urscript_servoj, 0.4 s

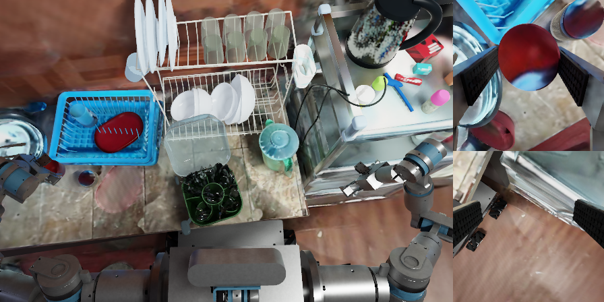R joints 142 -46 -95 -118 72 142 1, 328 -418 191, 21 1 -98, 60 -79 12, 92. L joints 37 17 -51 -115 -70 100 11, 382 612 215, 29 15 -95, -65 -70 -31, 58. Camera 32 12 1321, 34 0 -94, -2 -100 -1
servoj([2.4840, -0.8083, -1.6542, -2.0630, 1.2556, 2.4704, 0.0253]) # right
rq_move(3) # right
servoj([0.6384, 0.2968, -0.8953, -2.0142, -1.2264, 1.7434, 0.1879]) # left
rq_move(96) # left

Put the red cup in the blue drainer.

servoj([0.4700, 0.6484, -0.8085, -1.7510, -0.9995, 1.8369, 0.2298]) # left
rq_move(133) # left
